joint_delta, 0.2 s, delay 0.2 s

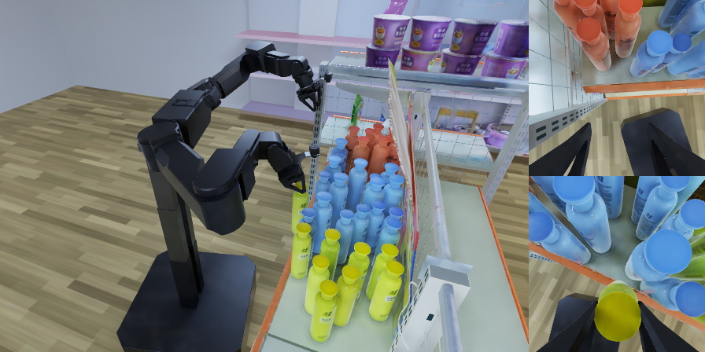R joints -99 49 92 -133 -100 -73 56, 518 -188 211, 52 10 -85, 19 -98 0, 38. L joints 117 -56 -99 115 104 41 -69, 560 238 300, 46 -14 -88, -29 -96 0, 55. Torso joints 40. Base. Camera 499 -961 770, -10 82 -56, 99 12 0

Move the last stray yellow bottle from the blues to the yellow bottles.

R480600510452503558516462 L500500500500500500500502 B500500500
